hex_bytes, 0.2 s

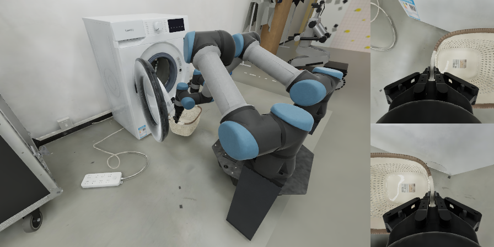R 57 734 1298, -15 99 6, 41 1 91, 10. L -63 734 1028, -16 99 7, 41 0 91, 10. Camera 948, 0 60 80, 100 0 0

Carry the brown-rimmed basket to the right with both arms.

7F6805811800800800FEE7F9800820800800800FFF
